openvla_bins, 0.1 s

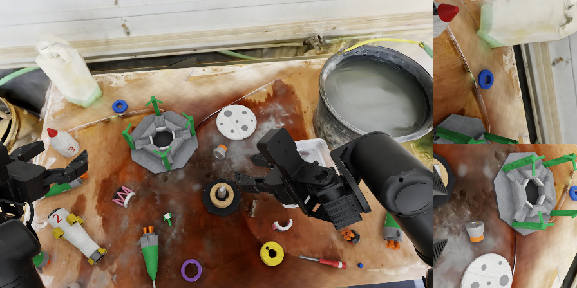R 73 58 665, -45 -6 89, 69 -66 30, 48. L -365 6 701, 17 -48 86, 98 20 -9, 108. Camera 761, 0 -44 -90

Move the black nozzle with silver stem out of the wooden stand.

126 132 129 127 129 126 109 128 128 128 128 128 128 255
